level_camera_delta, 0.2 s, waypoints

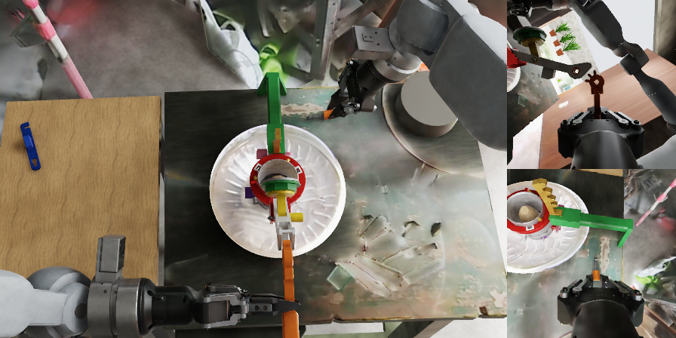R 137 935 564, -37 93 7, -10 -11 99, 14. L 47 762 183, 100 0 2, 1 -90 -43, 12. Camera 959, 0 90 44, 100 0 0

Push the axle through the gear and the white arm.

R500481498500500500486 L500500500500500500488
